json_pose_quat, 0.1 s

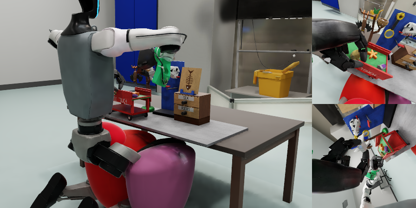R 277 -32 229, 71 51 -49, -67 70 -25, 25, tips 4 70 132, 2 104 125, -42 41 60. L 240 161 138, 5 -54 -84, -98 15 -16, 4, tips 7 -82 125, 3 -94 122, -42 -40 59. Camera -521 -933 352, 66 72 -20, 74 -67 0
{"right": {"position": [0.277, -0.032, 0.229], "rotation": [0.499, -0.378, 0.776, 0.085], "gripper": 0.025, "thumb": [0.004, 0.070, 0.132], "index": [0.002, 0.104, 0.125], "middle": [-0.042, 0.041, 0.060]}, "left": {"position": [0.240, 0.161, 0.138], "rotation": [0.156, 0.608, -0.743, 0.232], "gripper": 0.004, "thumb": [0.007, -0.082, 0.125], "index": [0.003, -0.094, 0.122], "middle": [-0.042, -0.040, 0.059]}}

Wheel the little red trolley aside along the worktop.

{"right": {"rotation": [0.498, -0.378, 0.776, 0.084], "gripper": 0.000}, "left": {"position": [0.240, 0.166, 0.137], "rotation": [0.148, 0.616, -0.740, 0.227], "gripper": 0.000, "thumb": [0.007, -0.081, 0.125]}}
